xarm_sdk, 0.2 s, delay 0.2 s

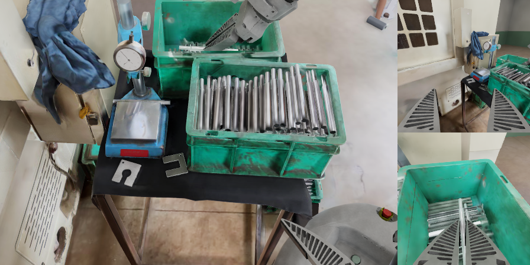R 721 -86 80, 56 27 -79, 44 -90 1, 11. L 324 306 228, 93 1 -37, 1 -100 0, 119. Camera 298 469 765, 35 -42 -84, -77 -64 0
right.set_servo_cartesian([721.1, -85.6, 80.0, 179.5, -38.2, 26.3])
right.set_gripper_position(79)
left.set_servo_cartesian([324.0, 305.9, 227.6, -180.0, -68.5, 0.5])
left.set_gripper_position(841)

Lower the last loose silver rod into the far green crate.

right.set_servo_cartesian([724.4, -84.2, 76.3, 180.0, -37.6, 26.0])
right.set_gripper_position(0)
left.set_servo_cartesian([324.0, 305.7, 227.5, -179.9, -68.5, 0.5])
